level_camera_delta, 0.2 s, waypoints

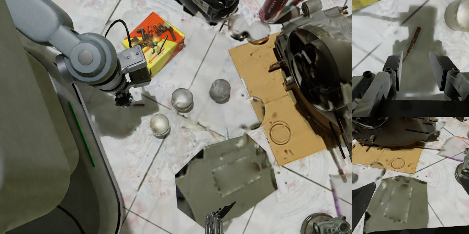R 156 777 -96, 63 58 52, 62 4 -78, 101. L -123 932 202, 11 99 -3, 35 -7 -93, 34. Camera 1018, 0 99 16, 100 0 0

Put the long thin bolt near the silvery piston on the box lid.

L500514502500511501505
